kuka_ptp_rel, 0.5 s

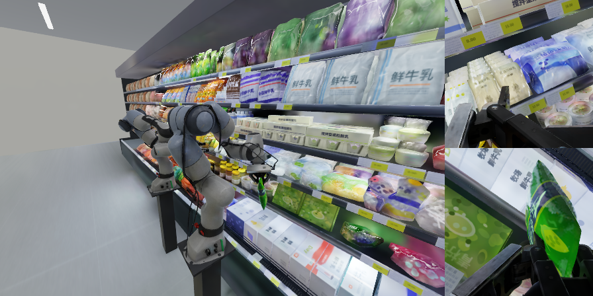R joints 4 -32 3 -163 -5 144 -29, 385 -337 485, 21 -7 -98, -62 76 -18, 23. L joints -51 -53 -41 -167 74 129 72, 201 14 686, 97 -25 -3, -24 -93 -26, 88. Camera -353 -946 993, 56 78 -27, 81 -58 0

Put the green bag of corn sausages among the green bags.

R: PTP_REL {A1 11.72, A2 -4.25, A3 -3.28, A4 6.32, A5 2.08, A6 -10.67, A7 -19.44}
R: GRIP(0.0)
L: GRIP(87.6)
